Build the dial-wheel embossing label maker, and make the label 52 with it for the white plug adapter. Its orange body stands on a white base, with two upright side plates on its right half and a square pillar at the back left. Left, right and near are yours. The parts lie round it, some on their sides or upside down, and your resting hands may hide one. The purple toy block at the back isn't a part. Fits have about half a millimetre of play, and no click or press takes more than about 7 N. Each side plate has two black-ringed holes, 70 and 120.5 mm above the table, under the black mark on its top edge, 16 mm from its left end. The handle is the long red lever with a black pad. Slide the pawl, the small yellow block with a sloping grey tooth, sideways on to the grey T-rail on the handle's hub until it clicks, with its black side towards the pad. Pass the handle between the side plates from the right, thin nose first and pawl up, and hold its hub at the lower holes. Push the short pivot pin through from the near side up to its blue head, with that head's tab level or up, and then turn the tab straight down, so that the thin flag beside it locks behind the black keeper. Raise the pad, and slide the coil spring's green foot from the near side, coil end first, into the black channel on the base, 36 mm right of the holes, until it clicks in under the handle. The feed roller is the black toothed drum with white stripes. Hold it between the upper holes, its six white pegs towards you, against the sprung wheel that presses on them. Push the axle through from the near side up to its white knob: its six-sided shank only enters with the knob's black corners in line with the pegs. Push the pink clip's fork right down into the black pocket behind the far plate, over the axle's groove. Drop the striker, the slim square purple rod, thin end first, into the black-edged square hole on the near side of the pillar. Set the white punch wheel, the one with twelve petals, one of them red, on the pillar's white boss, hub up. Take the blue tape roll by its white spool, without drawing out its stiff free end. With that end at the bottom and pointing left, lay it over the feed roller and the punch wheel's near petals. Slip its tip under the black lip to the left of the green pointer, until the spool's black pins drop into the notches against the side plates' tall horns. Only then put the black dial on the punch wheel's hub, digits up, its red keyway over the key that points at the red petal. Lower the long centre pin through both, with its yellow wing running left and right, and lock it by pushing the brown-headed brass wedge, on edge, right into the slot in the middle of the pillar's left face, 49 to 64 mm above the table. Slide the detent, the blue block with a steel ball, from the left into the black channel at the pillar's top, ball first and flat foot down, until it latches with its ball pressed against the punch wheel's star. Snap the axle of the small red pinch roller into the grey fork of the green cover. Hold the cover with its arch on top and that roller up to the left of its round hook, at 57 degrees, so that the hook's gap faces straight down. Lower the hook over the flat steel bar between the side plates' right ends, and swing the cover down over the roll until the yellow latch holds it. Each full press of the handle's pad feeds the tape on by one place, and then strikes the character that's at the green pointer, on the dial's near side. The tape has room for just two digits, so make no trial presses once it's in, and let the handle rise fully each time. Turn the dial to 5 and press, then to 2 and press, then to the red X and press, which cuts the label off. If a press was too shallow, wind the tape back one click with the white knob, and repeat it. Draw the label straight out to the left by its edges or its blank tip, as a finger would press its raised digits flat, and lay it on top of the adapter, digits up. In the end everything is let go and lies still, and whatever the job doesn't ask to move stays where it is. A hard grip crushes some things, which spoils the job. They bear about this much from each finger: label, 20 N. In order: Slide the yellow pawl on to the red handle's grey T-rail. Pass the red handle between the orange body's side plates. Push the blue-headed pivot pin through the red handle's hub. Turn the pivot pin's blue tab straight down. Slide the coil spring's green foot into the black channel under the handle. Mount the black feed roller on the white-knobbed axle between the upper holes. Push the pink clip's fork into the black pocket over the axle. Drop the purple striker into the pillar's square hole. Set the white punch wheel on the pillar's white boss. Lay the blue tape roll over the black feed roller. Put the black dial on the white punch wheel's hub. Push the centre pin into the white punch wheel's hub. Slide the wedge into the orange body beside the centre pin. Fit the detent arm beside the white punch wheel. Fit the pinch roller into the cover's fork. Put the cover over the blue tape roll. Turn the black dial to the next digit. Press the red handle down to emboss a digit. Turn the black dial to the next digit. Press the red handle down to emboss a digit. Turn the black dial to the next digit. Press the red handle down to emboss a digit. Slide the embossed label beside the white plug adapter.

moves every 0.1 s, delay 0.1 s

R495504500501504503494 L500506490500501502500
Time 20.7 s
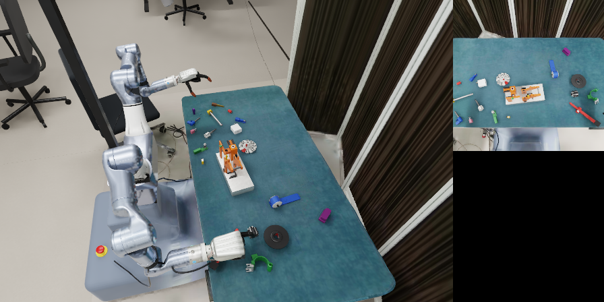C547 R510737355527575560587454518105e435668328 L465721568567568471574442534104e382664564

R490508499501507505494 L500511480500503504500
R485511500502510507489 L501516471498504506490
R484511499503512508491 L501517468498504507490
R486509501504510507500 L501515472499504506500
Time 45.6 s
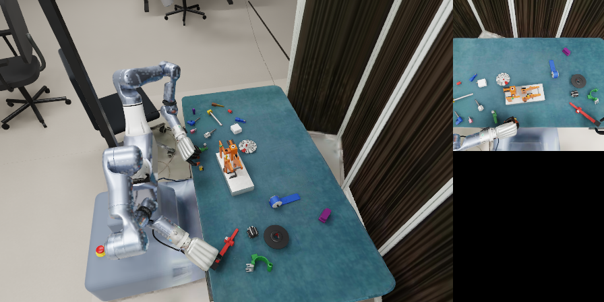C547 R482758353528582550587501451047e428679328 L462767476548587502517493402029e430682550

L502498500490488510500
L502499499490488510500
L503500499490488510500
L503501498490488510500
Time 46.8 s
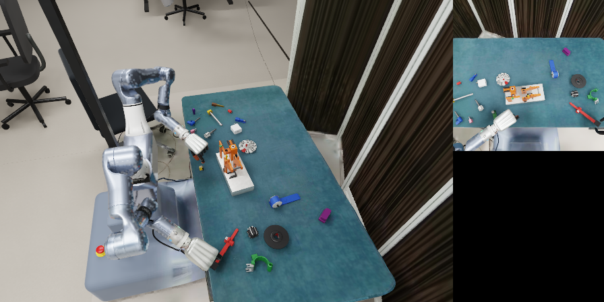C547 R482758353528582550587501451047e428679328 L464767475510596475570475433032e422689552

L501502499490488511500
L501503500490488511500
L500504500489488510500
L500504500490488510505
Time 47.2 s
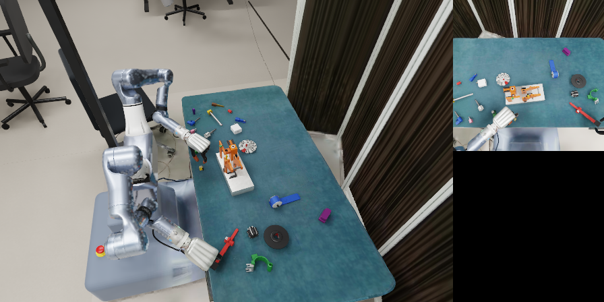C547 R482758353528582550587501451047e428679328 L465768474500591459585478452033e419692552

L501504501490488510505
L501504500489488510500
L499505501490488510500
L499505501490488510500
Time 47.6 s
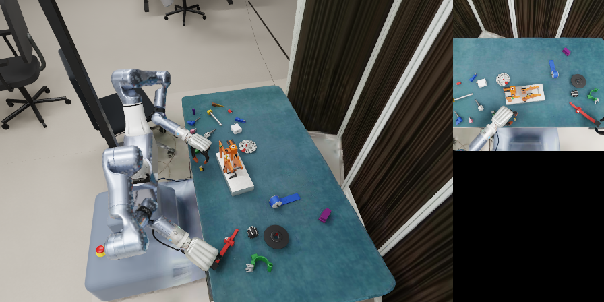C547 R482758353528582550587501451047e428679328 L465769475496585447593484468035e416694552

L500505500490487510500
L500505500490488509505
L499504500490488509505
L500504501493490508500
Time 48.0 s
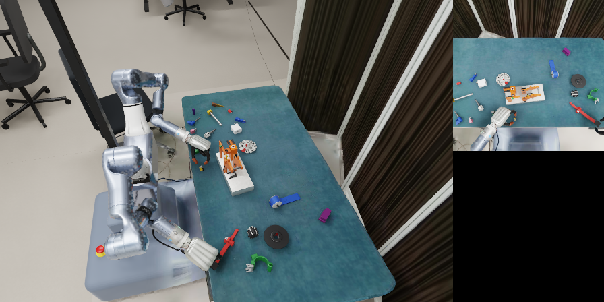C547 R482758353528582550587501451047e428679328 L465771475496575433599495489036e413697551

L500503500493492507500
L500502500496496503500
hold
hold
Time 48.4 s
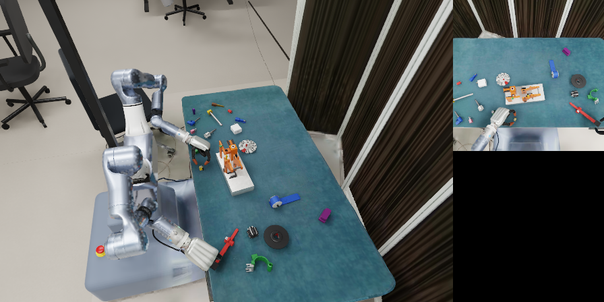C547 R482758353528582550587501451047e428679328 L465771475497570429600500496037e411699551

hold
hold
L500506500500501500500
L500511498500502500500
L499510498
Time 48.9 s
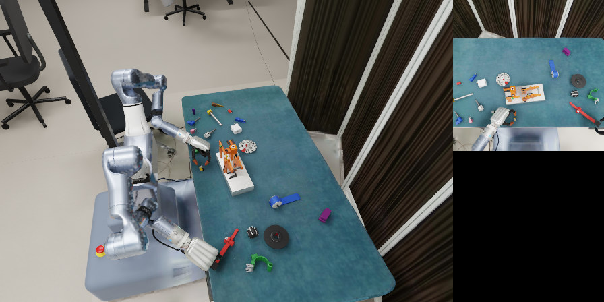C547 R482758353528582550587501451047e428679328 L466774475496570429600500495037e411699550

L499507496
L500507497
L499507497
L499507497
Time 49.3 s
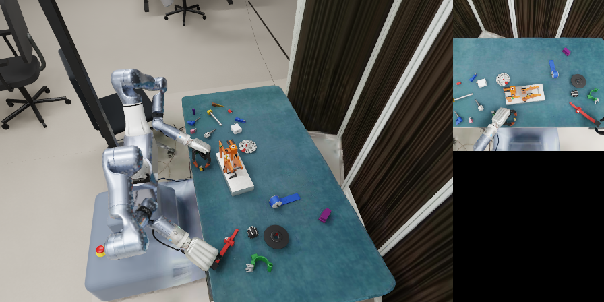C547 R482758353528582550587501451047e428679328 L466777474496570429600500495037e411701549

L499507497
L499507497
L499504498
L499502499500501500487
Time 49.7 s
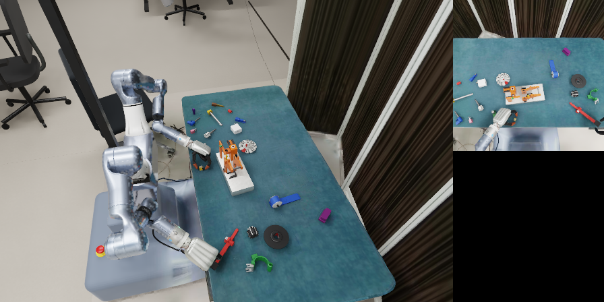C547 R482758353528582550587501451047e428679328 L466779473496570429600500494037e411703547

L500501500500501500487
hold
hold
hold
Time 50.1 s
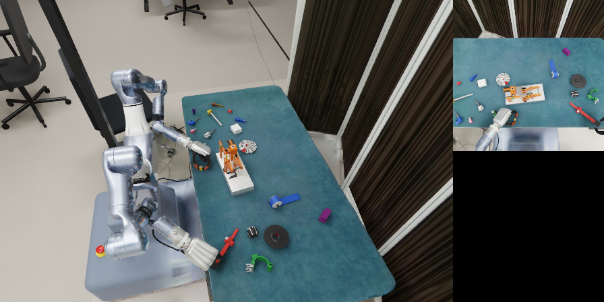C547 R482758353528582550587501451047e428679328 L465779473495570429600500494030e411703547

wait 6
L500500500500500500473
L500500500500500500473
L500500500500500500485
L500500500500500500485
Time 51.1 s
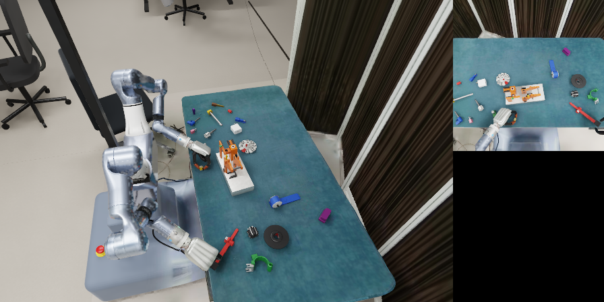C547 R482758353528582550587501451047e428679328 L465779473495570429600500494020e411703547

L500500500500500500485
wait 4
R504508500
R508516500
R510519501500501500500
R510519502
R510519502
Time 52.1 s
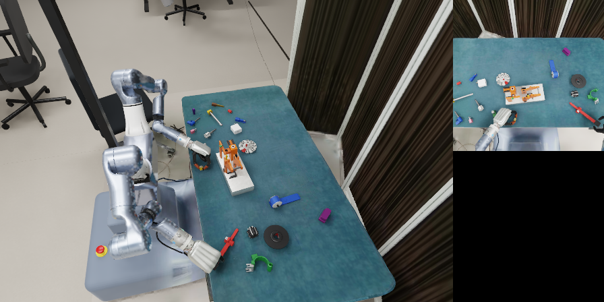C547 R485764352528582549587501450047e430683330 L465779473495570429600500494020e411703547

R509518501500501500500
R506512501
R504510502
R502510501
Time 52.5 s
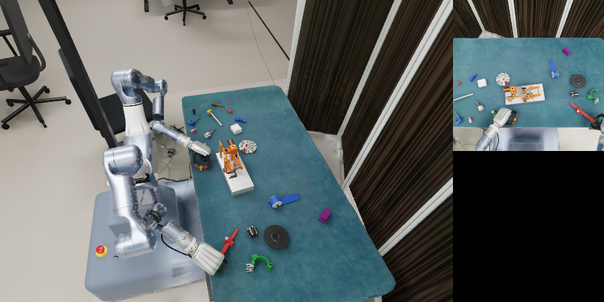C547 R488770353528583549586501449047e431687332 L465779473495570429600500494020e411703547

R501510501
R501507501
R501506501
R501507501
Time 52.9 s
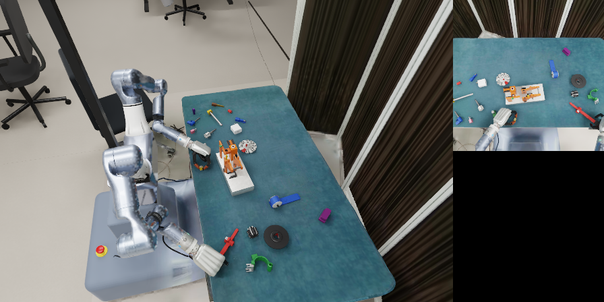C547 R488774353529582549586500449047e431690334 L465779473495570429600500494020e411703547

R500508501
R500507501
R500504501500500500474
R500502501501500500474
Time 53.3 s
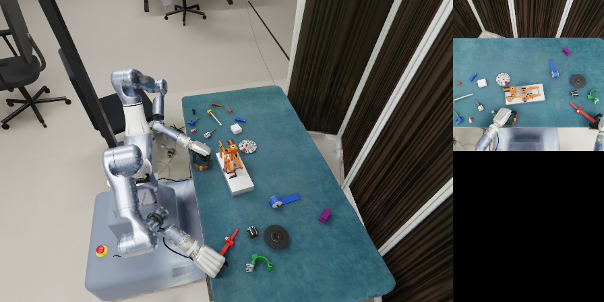C547 R488776352529582549586500449039e431691334 L465779473495570429600500494020e411703547

R500501501501500500494
hold
hold
hold
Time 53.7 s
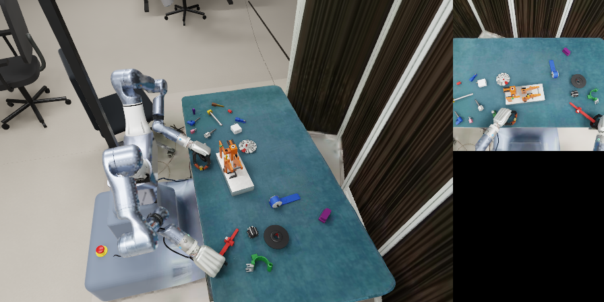C547 R488777353529582549586501448019e431691334 L465779473495570429600500494019e411703547

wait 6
R500500500500500500480
R500500500500500500480
R500500500500500500489
R500500500500500500489
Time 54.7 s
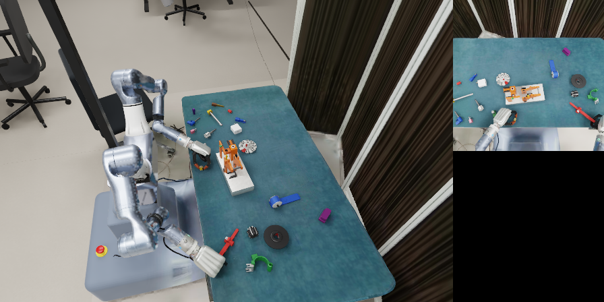C547 R488777353529582550586501448015e431689334 L465779473495570429600500494019e412702548

R500500500500500500489
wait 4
R500486501500499500490 L500486499
R501471502500497500490 L501473498499500501490
R504472505502493500490 L506469490495500501490
R506480507503489501490 L508471484492500501490
R505486508502488502490 L507475482492501501490
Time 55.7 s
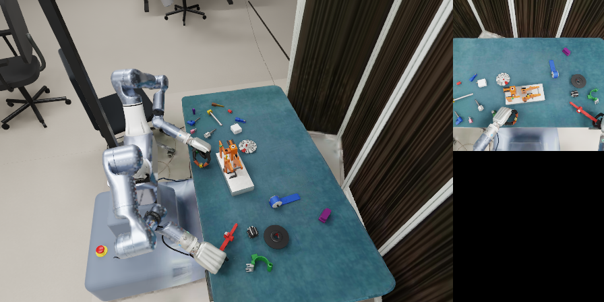C547 R489768354525581553589502455015e432682331 L466769470494567426600501493019e413698550

R505487508502488502490 L507476481492501501490
R505488509503487502490 L508475478491501501490
R505489509503487502490 L508475477490501502490
R505489508503487502490 L508476478490501502490
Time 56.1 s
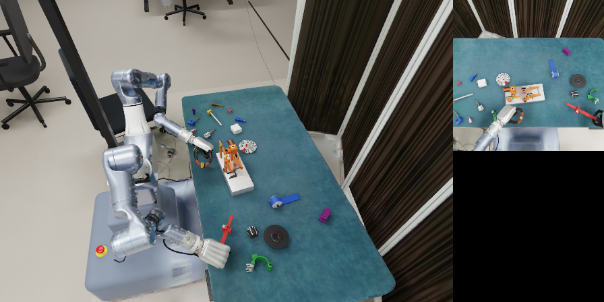C547 R491763358513579560596506471015e435670328 L470759461492557418600502491019e417696550

R506488509503487501490 L508475477490502501490
R506489507502487501490 L508475478491502501490
R505489507501487502490 L508475477491501501490
R506489507501487502490 L508474477490501502490
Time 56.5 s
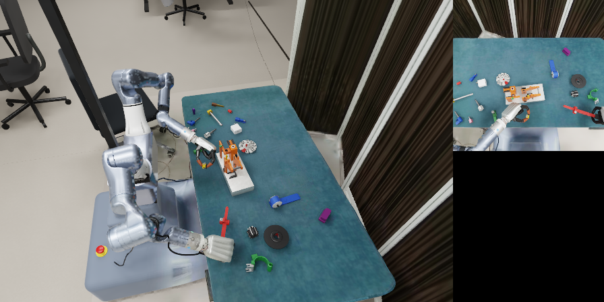C547 R493758362500576565599509490015e436660327 L473749452489545411599502489019e421695548

R506489507502487501490 L507475476490502502490
R506488507501487502490 L508475477491502501490
R507487508500487502490 L508474476490501501490
R508487510499487502490 L507475476490501502490
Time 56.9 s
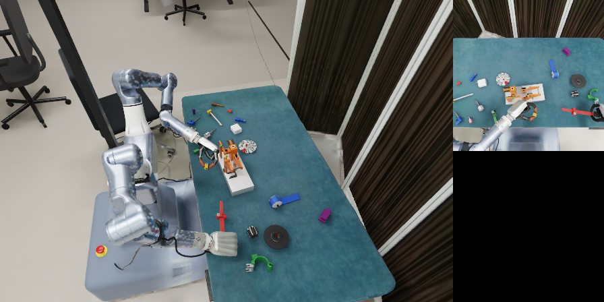C547 R495753367483573567599513510015e438650329 L477737442487530406599502487019e426695545

R507488510498487503490 L507475476490502502490
R507487511498487503490 L507474476490502502490
R507488510497487503490 L507475477491501501490
R507488511496488503490 L506475476491501502490
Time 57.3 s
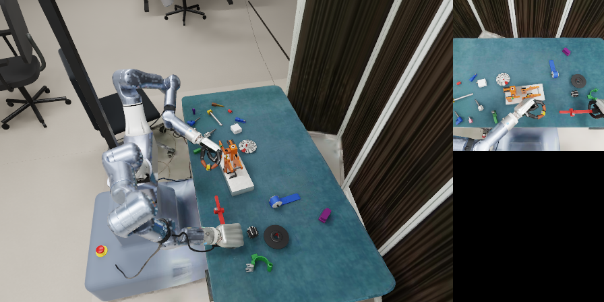C547 R497749371470572562595518525015e441644332 L480728434484518403599503485019e430696542

R507488512495488503490 L506475476490502502490
R506488512495488504490 L506476477490502502490
R506488512493488504490 L503476475490502502490
R506489511492488504490 L500475473489503503490
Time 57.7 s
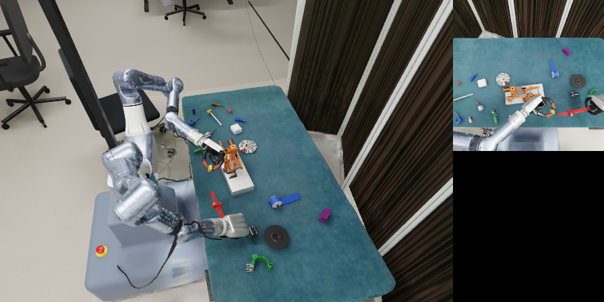C547 R499744376454574549587527540015e446636337 L483716423482502402598503482019e435697536

R504489512493489504490 L499476474489503503490
R504489512492488504490 L498477475490503503490
R505488514491487505490 L496476473489504503490
R505490510492489503490 L497483479492503502490
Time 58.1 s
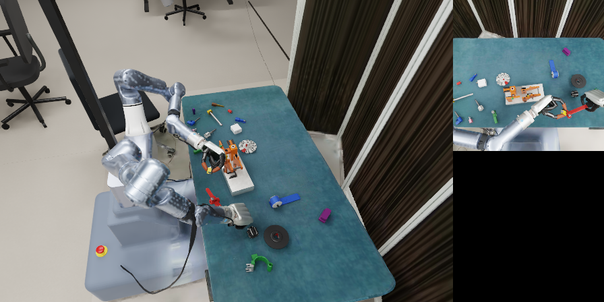C547 R500740381443573537579537549015e452630345 L482708414478488403597504478019e437699530

R505489510492487503490 L498500490496502501490e502502493
R504487515491485506490 L499513497e498504498
R506485519490482506490 L498511499
R505486519490482506490 L498503499
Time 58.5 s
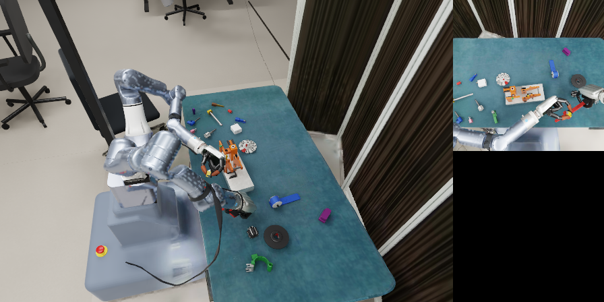C547 R502734388431571515564550558015e460622363 L482708410476482405597504475019e438701527

R505486518489482506490
R504486519489482507490
R504486519490483507490 Le506494499
R504486519490483507490 Le507493499
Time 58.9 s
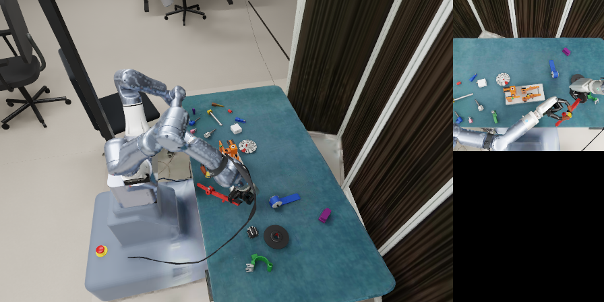C547 R504728395424564489545565562015e465620381 L482708410476481405597505475019e438701526

R504486519490483508490
R503488519491484507490
R502493512494489504490
R501494510495492504490
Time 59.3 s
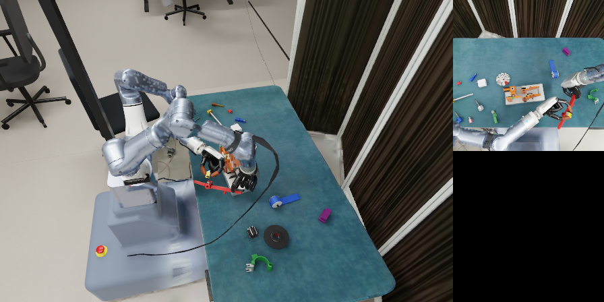C547 R505723402423555467527575561015e469624394 L482708410476482405597504475019e439700526

R501493508495492504490 Le507492499
R501494510496492504490 Le507492499
R500495508496494503490e503512519
R500498505497496502490e501508516
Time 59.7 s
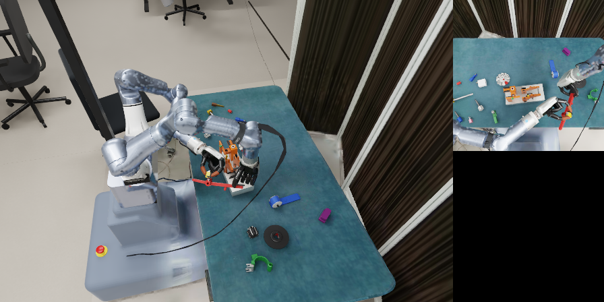C547 R506721405424549456518579558015e470628400 L482708410476482405597504475019e440698526

R500498504497496502490
R500497505497495502490
R500496507497495503490
R500496506497496503490 Le506493499
